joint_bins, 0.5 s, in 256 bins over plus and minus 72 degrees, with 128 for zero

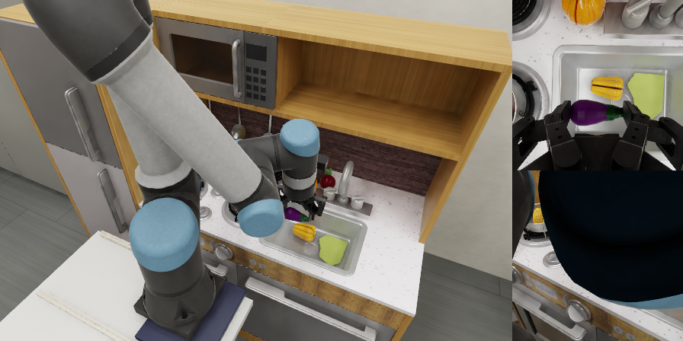R joints -238 -95 153 -154 -78 -58, 313 -150 63, 23 2 -97, 2 -100 -2, 62. Camera -283 -314 715, 69 33 -64, 43 -90 0

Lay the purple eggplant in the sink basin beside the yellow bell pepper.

128 166 133 85 129 128 66
